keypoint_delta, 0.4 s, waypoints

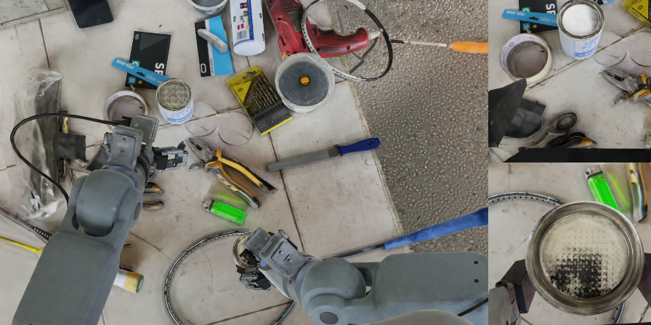R 13 1363 199, -39 86 33, 64 -1 77, 69. L -160 1299 400, 13 80 59, 97 1 -23, 101. Camera 1439, 0 97 26, 100 0 0

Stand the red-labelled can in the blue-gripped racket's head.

R504525467522499521463500462 L501529580505512469511513490
